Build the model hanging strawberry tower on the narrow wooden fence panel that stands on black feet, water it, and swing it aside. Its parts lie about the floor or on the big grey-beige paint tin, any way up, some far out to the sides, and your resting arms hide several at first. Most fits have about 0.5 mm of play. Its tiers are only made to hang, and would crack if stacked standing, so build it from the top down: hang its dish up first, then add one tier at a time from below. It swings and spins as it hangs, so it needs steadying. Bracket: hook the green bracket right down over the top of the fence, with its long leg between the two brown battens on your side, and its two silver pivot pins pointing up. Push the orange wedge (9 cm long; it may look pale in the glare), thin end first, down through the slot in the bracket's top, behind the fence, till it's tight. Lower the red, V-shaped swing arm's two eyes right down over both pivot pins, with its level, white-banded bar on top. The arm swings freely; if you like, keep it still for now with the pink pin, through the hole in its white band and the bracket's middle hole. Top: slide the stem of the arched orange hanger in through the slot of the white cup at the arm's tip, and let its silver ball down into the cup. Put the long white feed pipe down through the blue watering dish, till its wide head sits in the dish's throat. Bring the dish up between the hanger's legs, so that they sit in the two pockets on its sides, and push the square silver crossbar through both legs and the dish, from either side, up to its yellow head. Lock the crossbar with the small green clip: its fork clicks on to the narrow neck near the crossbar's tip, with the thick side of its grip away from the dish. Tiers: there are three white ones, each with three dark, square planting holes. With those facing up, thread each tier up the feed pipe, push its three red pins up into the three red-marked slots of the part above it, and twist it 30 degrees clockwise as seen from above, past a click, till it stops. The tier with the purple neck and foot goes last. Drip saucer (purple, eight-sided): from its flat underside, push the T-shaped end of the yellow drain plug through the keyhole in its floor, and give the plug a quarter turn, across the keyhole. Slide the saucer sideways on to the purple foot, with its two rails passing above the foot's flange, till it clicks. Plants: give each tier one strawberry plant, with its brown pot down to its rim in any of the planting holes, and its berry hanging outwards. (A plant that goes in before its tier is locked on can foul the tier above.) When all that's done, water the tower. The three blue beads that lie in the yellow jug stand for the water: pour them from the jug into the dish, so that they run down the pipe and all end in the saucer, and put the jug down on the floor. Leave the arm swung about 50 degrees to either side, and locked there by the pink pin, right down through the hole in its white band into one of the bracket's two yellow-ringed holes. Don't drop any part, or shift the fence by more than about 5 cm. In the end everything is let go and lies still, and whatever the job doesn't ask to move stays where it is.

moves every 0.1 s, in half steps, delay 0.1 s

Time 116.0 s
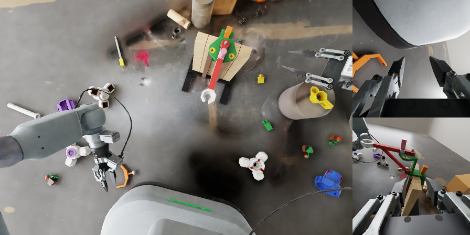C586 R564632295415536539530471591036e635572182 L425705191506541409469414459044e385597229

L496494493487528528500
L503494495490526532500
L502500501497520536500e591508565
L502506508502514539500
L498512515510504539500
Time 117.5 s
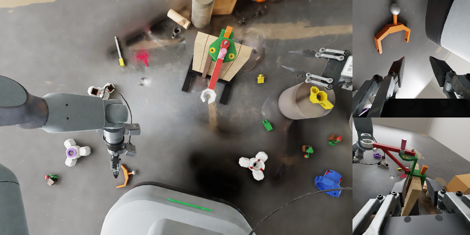C586 R564632295415536539530471591036e635572182 L425715205484564425534432435044e404583256

L487512516533484506500e459458486
L488516518534482504500
L490514511532482502500
L500506502516490500500e481482488
L506506499514492498500e496482499
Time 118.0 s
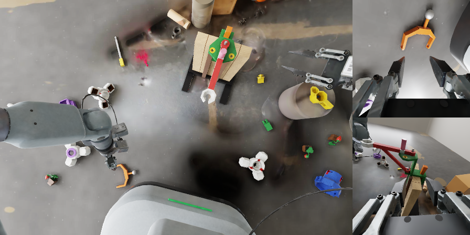C586 R564632295415536539530471591036e635572182 L421720211490583445548456424044e392574250

L496512509521490501500
L491510498519488501500
L498506492511494501500e501490504
L503506495510494499500e512490514
L499510502516494500500
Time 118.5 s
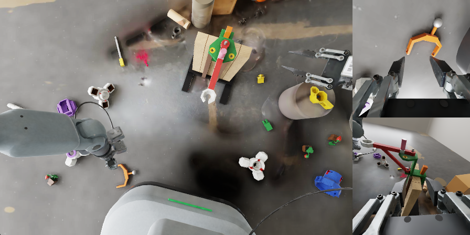C586 R564632295415536539530471591036e635572182 L421723212494590457554466423044e390571248

L493510496517490502500
L499510490515490500500e492500494
L502506491508496500500e503500503
L499498490
L500498494
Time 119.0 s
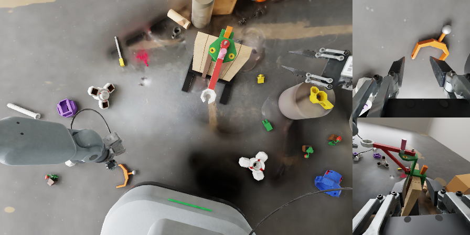C586 R564632295415536539530471591036e635572182 L421725214496595469559478422044e389570247

L499498496
L499498494
L499500494
L499500494
L499498494
L499498494
L499500494
L499500494
L499498494
L499498494
L498488490509512496500
L497476486518524491500
L500464467520528489500
L502460467522528488500
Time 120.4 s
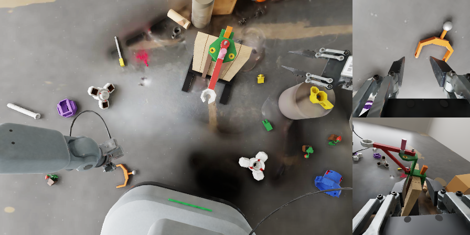C586 R564632295415536539530471591036e635572182 L420723214496598480548484413044e386568245

L501472465520528489500
L502486467520526489500
L500506475513518493500
L498518476503508497500
L498520492504504499500
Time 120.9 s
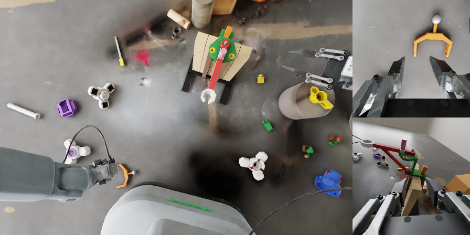C586 R564632295415536539530471591036e635572182 L420719209502600497527496404044e381566239

L497518497504504499500
L497516495
L497516497502504500500
L497516497
L497514495502502500500
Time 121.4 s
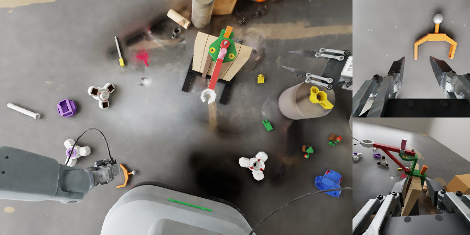C586 R564632295415536539530471591036e635572182 L420724209503600500524499403044e383570241

L497508497
L497502497
hold
hold
L500488502489488505500
L502476508480476509500
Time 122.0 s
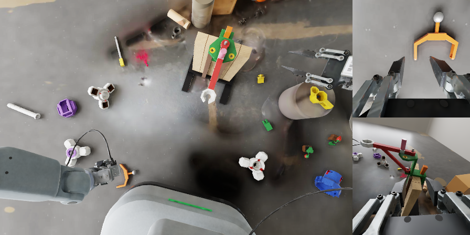C586 R564632295415536539530471591036e635572182 L419725208503600498525498403044e384571242

L512466522478472510500
L512464522478472510500
L510476524478472510500
L508490523478470510500
L502510522487480507500
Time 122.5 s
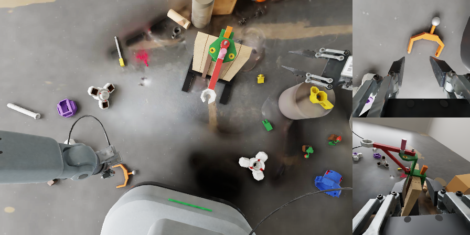C586 R564632295415536539530471591036e635572182 L421718210496597476550481415044e384565243

L498522517495492503500
L496522499495496503500e531514531
L496520499e532510529
L494516500497498503500
L493516498497496503500
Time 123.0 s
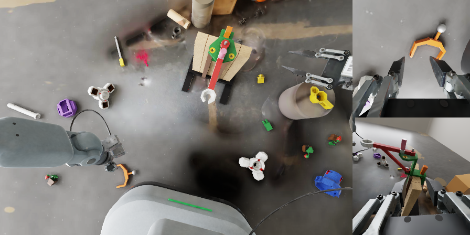C586 R564632295415536539530471591036e635572182 L421722213496596471556478420044e390567249

L498516499496496501500
L500514498
L498508499e516504513
Le513500511
L495500497
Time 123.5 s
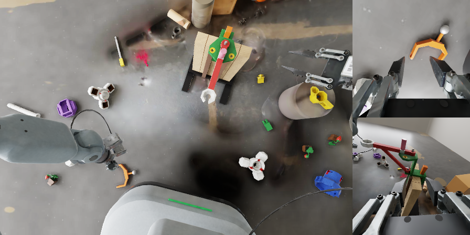C586 R564632295415536539530471591036e635572182 L421725213496595469558477422044e392569250

hold
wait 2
L497488495510510498500
L498476490521524493500
L501464471522528488500
L504460466520528489500
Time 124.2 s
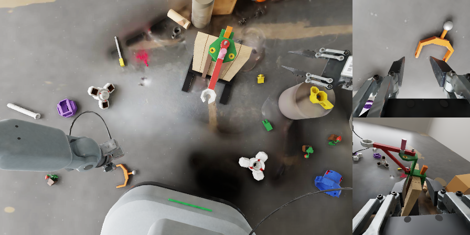C586 R564632295415536539530471591036e635572182 L420723214496598480548484413044e390567249

L500472469520528489500
L503486472522528488500
L498506476515516492500
L500518475503506497500e496526493
L498520492502504500500
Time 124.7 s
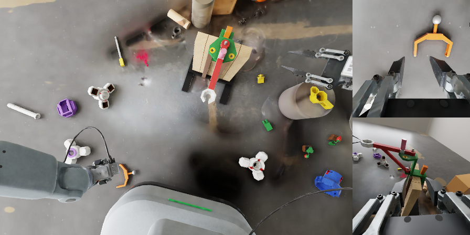C586 R564632295415536539530471591036e635572182 L420720209502600497527497404044e386566245

L498518500504504499500
L498516499504504499500
L499516496
L500516498502504500500
L500514498504504499500
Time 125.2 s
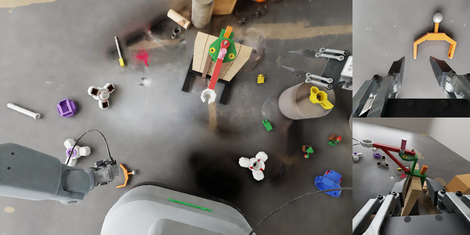C586 R564632295415536539530471591036e635572182 L420724208503600500524499403044e387571245

L500508498
L499502496
hold
hold
L500520500500500498482
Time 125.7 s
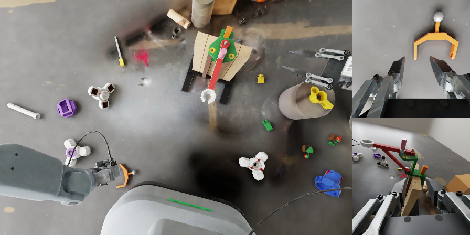C586 R564632295415536539530471591036e635572182 L419725208503600501523500403044e387573245

L502538501500500498482
L499546502500500500487
L500540500
L498528499
L498522499
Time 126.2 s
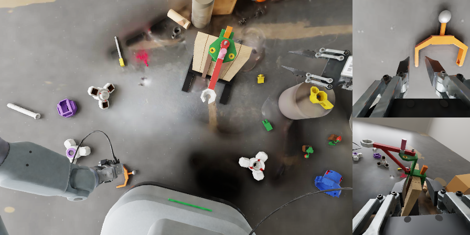C586 R564632295415536539530471591036e635572182 L420733209504600501523500403027e391580247

L500522500
L500520500
L500516498
L500516498
L500516498
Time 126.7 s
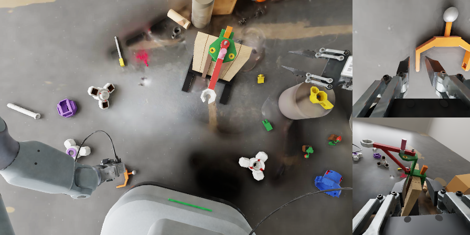C586 R564632295415536539530471591036e635572182 L420738209504600501523500403027e393584247

L500516500e498512492
L500510498e496506493
L498504499
L498504499
L500504498498500500473
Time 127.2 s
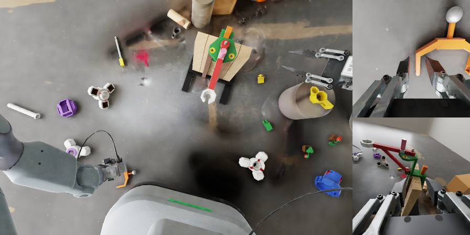C586 R564632295415536539530471591036e635572182 L420740209504600501523500403027e393586246

L500502498498500500473
L498500500500500500483
L498500500500500500494
L500500500500500502494
L500500500500500502494
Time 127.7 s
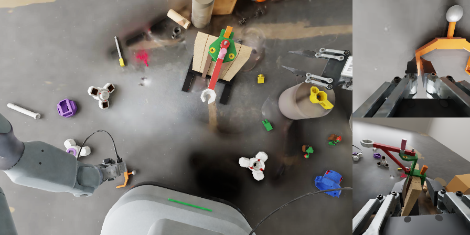C586 R564632295415536539530471591036e635572182 L420741209504600500523500403007e393586246

hold
hold
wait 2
L500470498
L500440498
L510414516
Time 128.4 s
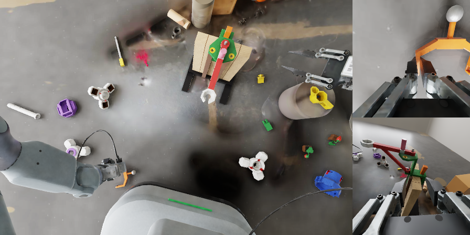C586 R564632295415536539530471591036e635572182 L420737209503600501523500403007e392583246

L522402536
L536404559e451402471
L539412564e456412464
L544416573
L547418577
